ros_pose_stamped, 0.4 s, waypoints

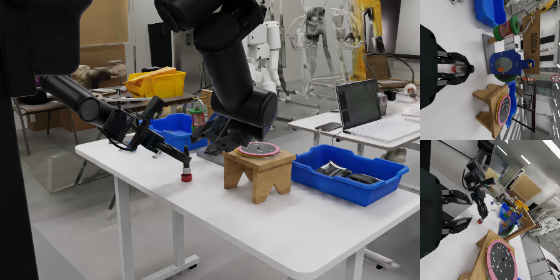R 289 -210 183, 21 87 -45, 59 -48 -65, 41. L 366 -36 77, 79 -21 -57, -25 -97 0, 20. Camera -436 -1059 540, 64 71 -30, 75 -67 -1
right_pose: {position: {x: 0.2889, y: -0.2096, z: 0.1830}, orientation: {x: -0.822, y: -0.221, z: -0.251, w: 0.460}}
right_gripper: {position: 0.0409}
left_pose: {position: {x: 0.3660, y: -0.0361, z: 0.0767}, orientation: {x: 0.881, y: -0.110, z: 0.457, w: 0.060}}
left_gripper: {position: 0.0199}

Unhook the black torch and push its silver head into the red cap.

right_pose: {position: {x: 0.2891, y: -0.2094, z: 0.1830}, orientation: {x: -0.822, y: -0.221, z: -0.251, w: 0.460}}
right_gripper: {position: 0.0402}
left_pose: {position: {x: 0.3654, y: -0.0360, z: 0.0656}, orientation: {x: 0.881, y: -0.111, z: 0.457, w: 0.059}}
left_gripper: {position: 0.0000}
